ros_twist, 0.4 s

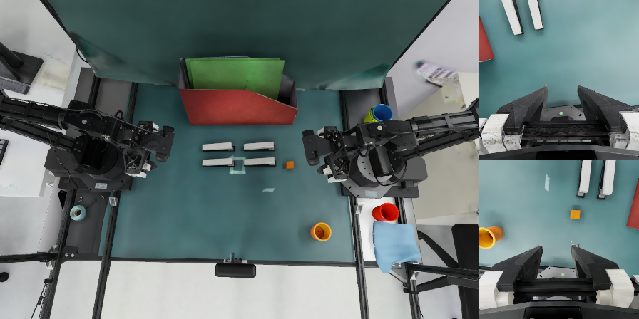R -29 -241 203, -3 25 -97, 99 14 0, 41. L -28 241 204, -3 -24 -97, -99 13 0, 42. Camera -268 -2 975, 30 -1 -95, 2 -100 1

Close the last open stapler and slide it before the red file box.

finished: true
